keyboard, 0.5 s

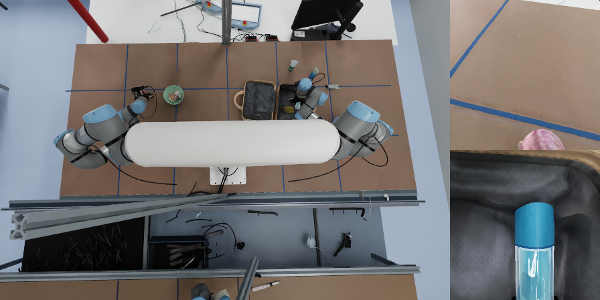R 552 1596 643, 21 98 -2, 97 -21 -11, 35. L -599 1575 707, -17 77 62, 96 0 27, 56. Camera 1620, 0 98 18, 100 0 0

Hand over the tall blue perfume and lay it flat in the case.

R> z15 L> x41
